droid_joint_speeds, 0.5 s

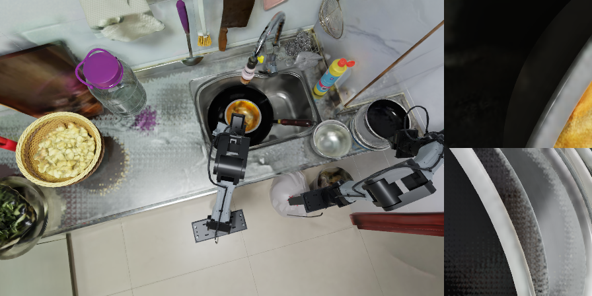R joints -74 85 59 -50 -26 31, 154 -496 125, 48 -9 -87, -86 16 -49, 3. L joints -24 130 58 10 4 -85, 392 37 -90, 40 -27 -88, 76 -44 48, 3. Camera 56 207 1085, 23 -6 -97, -25 -97 0

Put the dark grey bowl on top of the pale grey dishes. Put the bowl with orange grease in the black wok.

[0.00, -0.01, -0.01, 0.02, 0.00, 0.01, 1.00, 0.00, 0.00, 0.00, 0.01, 0.00, -0.01, 1.00]
